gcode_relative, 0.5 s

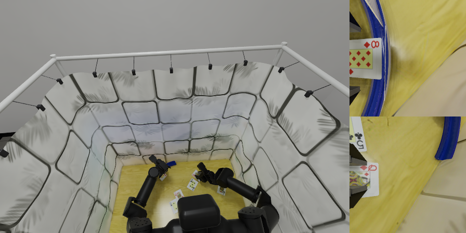R 455 -127 38, 49 41 -77, 65 -76 0, 30. L 496 183 48, 15 12 -98, 68 -74 1, 76. Camera -64 75 1297, 70 -4 -72, -9 -100 -3

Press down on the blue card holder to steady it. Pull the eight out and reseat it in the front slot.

T1 G91 G1 X0.0 Y0.0 Z0.0 A-0.2 B0.3 C0.1 S30.0
T2 G91 G1 X-0.7 Y0.0 Z-22.1 A-2.8 B3.3 C0.3 S77.1
